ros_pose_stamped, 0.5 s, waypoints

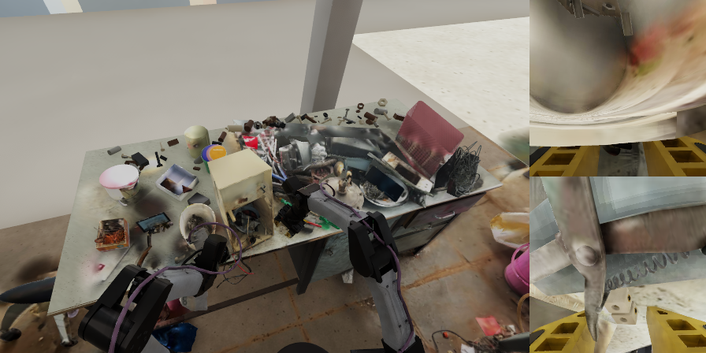R 424 -41 22, 3 34 -94, -69 -68 -27, 37. L 350 208 20, 73 4 -68, 39 -84 37, 32. Camera -61 63 856, 67 -4 -74, -4 -100 2
right_pose: {position: {x: 0.4236, y: -0.0405, z: 0.0219}, orientation: {x: -0.914, y: 0.366, z: 0.049, w: 0.165}}
right_gripper: {position: 0.0373}
left_pose: {position: {x: 0.3505, y: 0.2080, z: 0.0195}, orientation: {x: 0.879, y: 0.263, z: 0.386, w: 0.095}}
left_gripper: {position: 0.0317}

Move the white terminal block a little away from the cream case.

right_pose: {position: {x: 0.4229, y: -0.0409, z: 0.0180}, orientation: {x: -0.915, y: 0.367, z: 0.052, w: 0.162}}
right_gripper: {position: 0.0102}
left_gripper: {position: 0.0041}
